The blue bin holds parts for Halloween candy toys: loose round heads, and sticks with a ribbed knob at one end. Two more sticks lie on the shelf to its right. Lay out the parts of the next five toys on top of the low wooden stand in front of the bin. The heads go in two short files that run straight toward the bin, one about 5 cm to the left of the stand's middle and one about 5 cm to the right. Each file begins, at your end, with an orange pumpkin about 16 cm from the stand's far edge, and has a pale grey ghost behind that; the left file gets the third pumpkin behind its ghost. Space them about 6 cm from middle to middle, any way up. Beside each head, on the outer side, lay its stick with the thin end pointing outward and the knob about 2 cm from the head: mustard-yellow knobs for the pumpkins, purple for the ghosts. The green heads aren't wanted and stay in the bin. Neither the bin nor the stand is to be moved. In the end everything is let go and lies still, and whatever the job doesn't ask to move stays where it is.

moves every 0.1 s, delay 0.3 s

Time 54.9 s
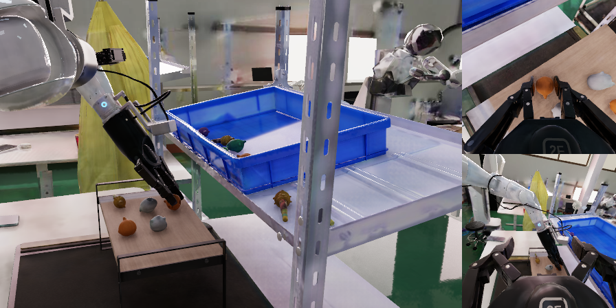C517 R434522456483512598597485519094e408522333 L468605507560576476475490404035e356515544

hold
hold
hold
L495489503499500501500
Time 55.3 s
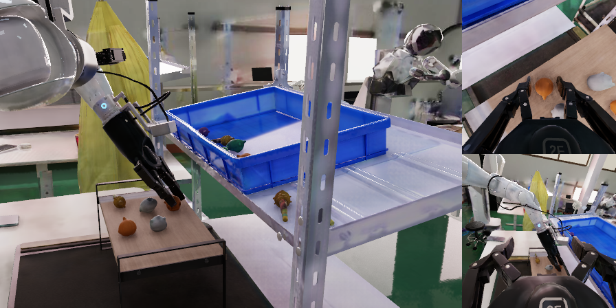C517 R434522456483512598597485519094e408522333 L469606507561576476475490404045e356515544

L490478505
L494457504498500502500
L497443500496500504500
L507432493495498502500
L511432490496497502500
L516436482497497500500
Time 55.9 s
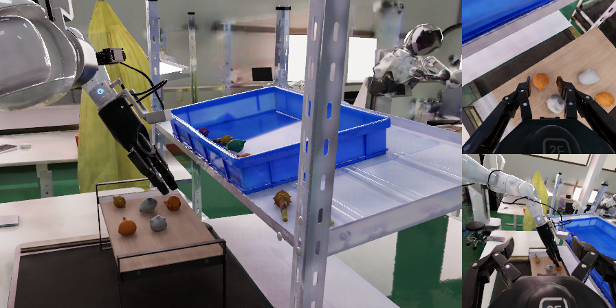C517 R434522456483512598597485519094e408522333 L464596507557578474475486404045e355509546

L523436479497495499500
L535447480498494495500
L547455483499493492500
L549480487500492491500
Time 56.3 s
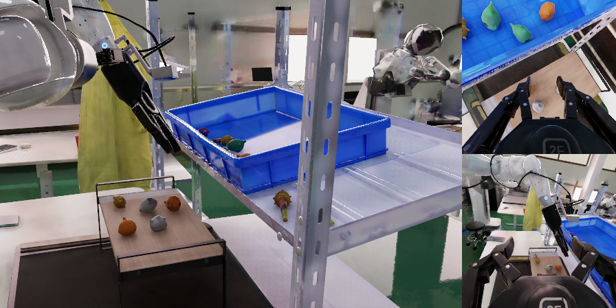C517 R434522456483512598597485519094e408522333 L469571503556578472482479404045e361497546

L549498489500490491500e522515483
L532513490501493494500e517519486
L519516487501496497500
L508510492
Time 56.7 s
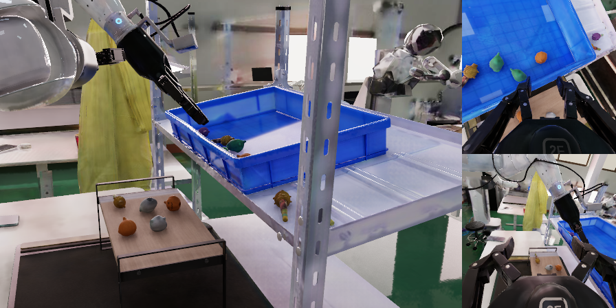C517 R434522456483512598597485519094e408522333 L487557499568571480494478403045e370492541

L502504494
L500500498
hold
hold
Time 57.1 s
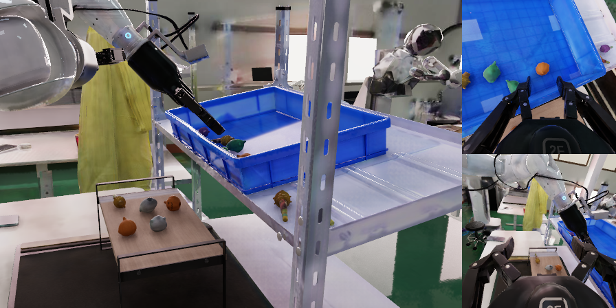C517 R434522456483512598597485519094e408522333 L494561496572568485499479402045e375497537

L510506498500499499500
L521511497500498499500
L525526492500498500500
L526536488501498500500
L520535489502499500500
L515526491502500500500
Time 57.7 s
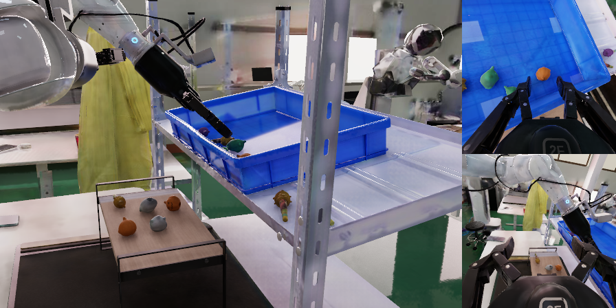C517 R434522456483512598597485519094e408522333 L500564496573567486500479402045e378499534

L511514496
L507508498
L503504499500500500460
L501502499500500500460
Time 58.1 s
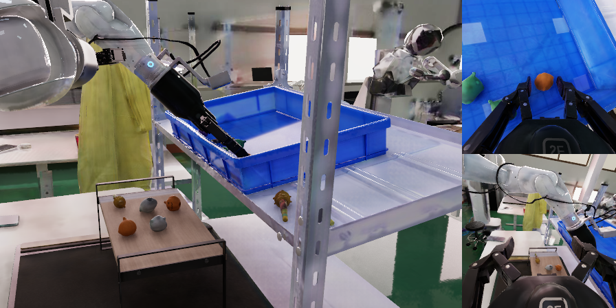C517 R434522456483512598597485519094e408522333 L508575493574567489502482402045e383505526

L500501500500500500466
L499501500500500500470
L499501501500500500470
L499501501500500500470
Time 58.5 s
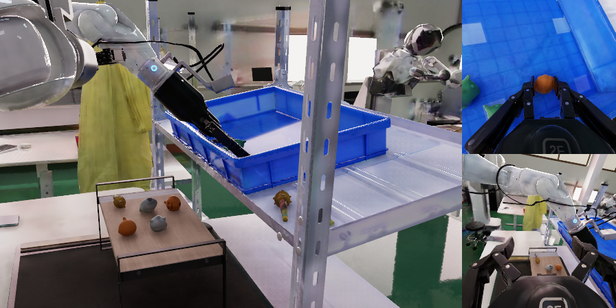C517 R434522456483512598597485519094e408522333 L510576492574566489501482402031e384506524

L499488501500501499490
L498474500499501497490
L488457496499500496490
L477449492500500497490
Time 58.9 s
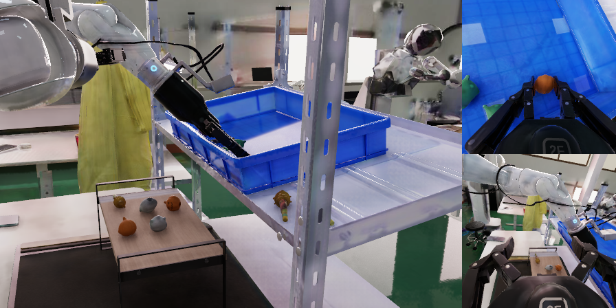C517 R434522456483512598597485519094e408522333 L509576492574566489501482402031e384505525

L485466495
L497485501
L500498503
hold
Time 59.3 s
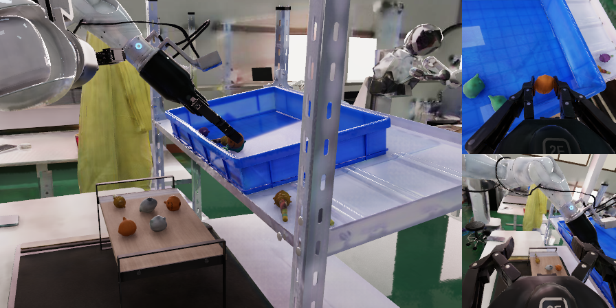C517 R434522456483512598597485519094e408522333 L503562489576564487500480402031e381500530

hold
R510504497497503502494 L489493501497504502504
R521509494494507504494 L478488502495507504500
R536515490491512505488 L463487508494508506500
R544519487488514507488 L450492507495510509500
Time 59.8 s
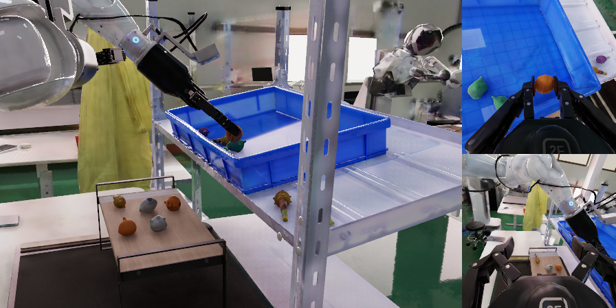C517 R435522456483513598597486519094e408521333 L502560489575564486498481402031e379498532

R550521485487515508488 L446511508497510509500
R551520484487516507488 L450525509498510507500
R552522483486517507488 L450542509499510506500
R551521484486516507488 L453546511499509504500
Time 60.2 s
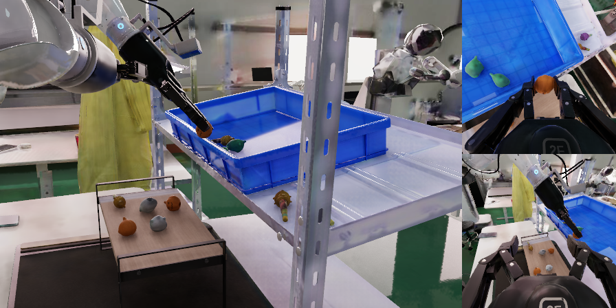C517 R450529451498525597600498503080e408515329 L485558489565570471485474405031e371495540

R549521485486516507488 L453548511499510503500
R549520485486517507488 L453548511499509502500
R546520485486517506488 L453548511499508501500
R543519487486516505488 L452547509500508501500
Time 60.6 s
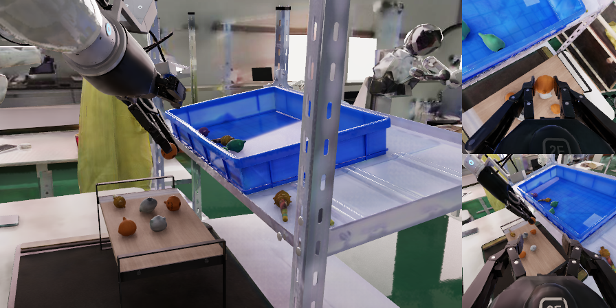C517 R470538445516544588597509478064e412508330 L466573492555574461471473408031e360501546

R540520487486516505488 L457546506500507501500
R540519488487517505492 L463545503501506499500
R539520487487517504500 L478537502
R537520487486517504500 L489530500
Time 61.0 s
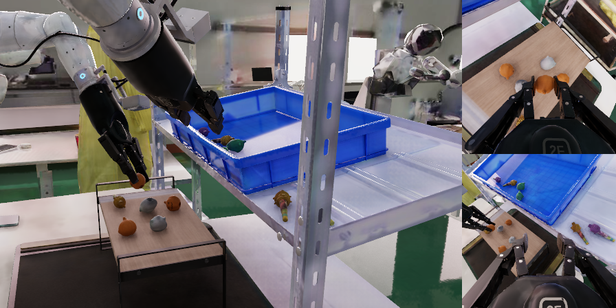C517 R491547438532565569585513449046e421499338 L446593495548574453456474414031e346511549

R533518488487516504500 L499517499500499500500
R530515491489514504500 L500511498
R521511493492510503500 L501505499501500500515
R513507495495507502500 L500503499500500500515
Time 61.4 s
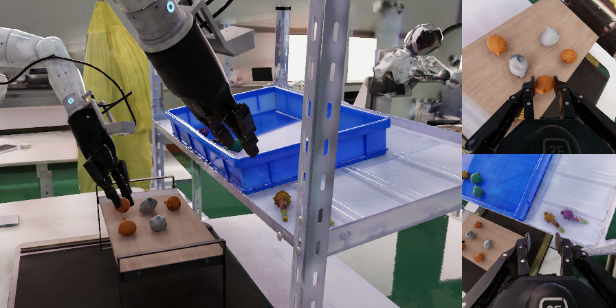C517 R505554433541576550571508430042e428494349 L440604496548574453454475415031e341516549

R506504497497503501500 L501501499500500499511
R502501498
hold
hold
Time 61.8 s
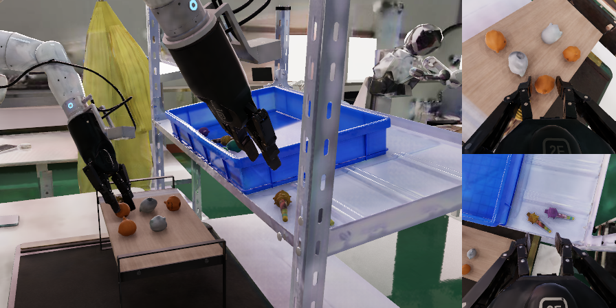C517 R512558431543582537561504420042e433490360 L440606496548574454454476414043e341517549

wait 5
L496489505
L493478510500501501500
L504462522502500500500
L517453530504498498500
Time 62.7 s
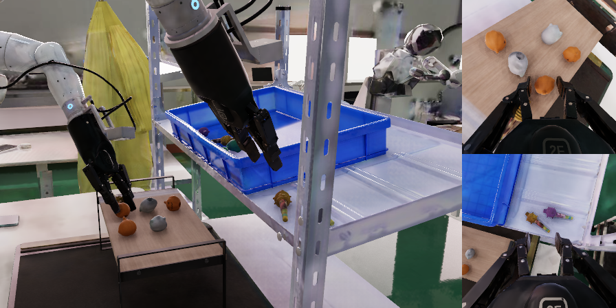C517 R512558431543583536560503420042e433489361 L440606496548574454455476414045e340517549

L529449535507495496500
L533451535509494496500
L535450533510495496500
L535450531510494496500
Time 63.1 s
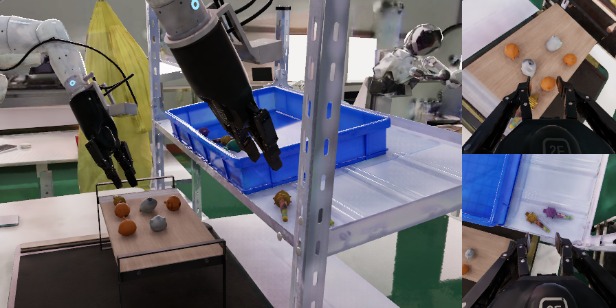C517 R512558431543583536560503420042e433489361 L442592504549576457457479412045e341509551

L536450532510493495500
L536451531511493494500
L541459530511493494500
L546466529511494495500
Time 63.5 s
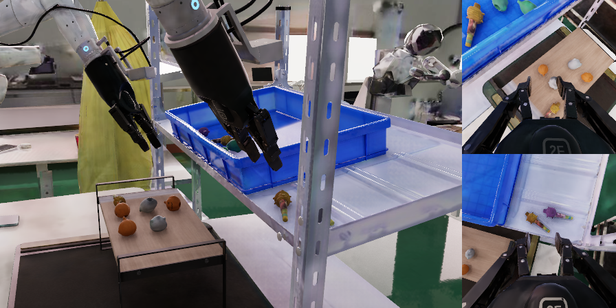C517 R512558430543583536560503420042e433489361 L455574519556578473466492406045e347499552

L548482525509495497500
L548494521507496497500
L535503513505498498500
L523506508503498499500
